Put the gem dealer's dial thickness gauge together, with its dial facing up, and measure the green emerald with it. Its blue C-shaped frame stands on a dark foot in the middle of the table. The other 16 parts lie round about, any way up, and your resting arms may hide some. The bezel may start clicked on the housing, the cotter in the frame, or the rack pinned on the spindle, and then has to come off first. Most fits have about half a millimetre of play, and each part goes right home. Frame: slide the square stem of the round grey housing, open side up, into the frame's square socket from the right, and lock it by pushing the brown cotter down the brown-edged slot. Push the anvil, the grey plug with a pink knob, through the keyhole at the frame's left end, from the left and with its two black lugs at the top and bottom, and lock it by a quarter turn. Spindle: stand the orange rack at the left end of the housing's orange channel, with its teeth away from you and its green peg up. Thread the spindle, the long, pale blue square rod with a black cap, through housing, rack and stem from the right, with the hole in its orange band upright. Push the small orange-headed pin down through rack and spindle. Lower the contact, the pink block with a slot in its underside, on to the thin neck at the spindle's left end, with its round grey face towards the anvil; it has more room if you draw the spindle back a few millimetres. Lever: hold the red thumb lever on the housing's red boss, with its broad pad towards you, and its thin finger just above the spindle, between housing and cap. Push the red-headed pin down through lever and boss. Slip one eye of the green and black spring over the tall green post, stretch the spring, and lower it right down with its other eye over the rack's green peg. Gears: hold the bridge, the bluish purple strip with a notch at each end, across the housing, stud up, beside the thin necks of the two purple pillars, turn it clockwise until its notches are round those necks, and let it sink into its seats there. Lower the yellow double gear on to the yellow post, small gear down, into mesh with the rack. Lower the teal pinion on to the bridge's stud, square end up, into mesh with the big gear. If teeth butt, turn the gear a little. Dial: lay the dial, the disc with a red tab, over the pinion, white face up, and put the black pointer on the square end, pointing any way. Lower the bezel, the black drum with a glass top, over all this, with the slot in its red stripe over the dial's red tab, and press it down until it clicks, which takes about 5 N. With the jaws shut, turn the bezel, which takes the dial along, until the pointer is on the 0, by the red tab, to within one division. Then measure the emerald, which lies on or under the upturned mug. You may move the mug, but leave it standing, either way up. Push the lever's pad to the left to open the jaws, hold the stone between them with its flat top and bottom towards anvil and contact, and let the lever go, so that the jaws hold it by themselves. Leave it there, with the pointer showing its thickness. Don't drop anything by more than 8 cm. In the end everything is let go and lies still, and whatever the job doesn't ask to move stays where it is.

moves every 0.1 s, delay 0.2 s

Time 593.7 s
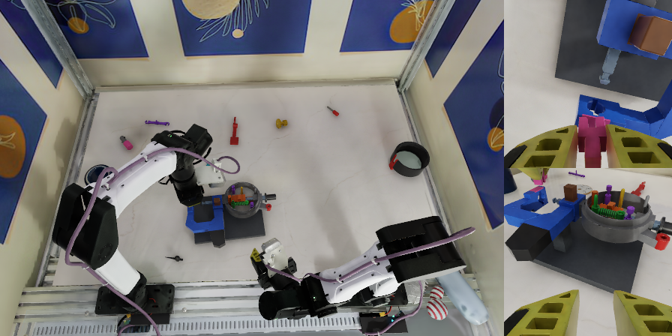C559 R498721319452531582586499550022 L453718352500600500534500406017

L506500500499513500490
L506502500499511500490
L507504501499510500490
L508506501500510500490
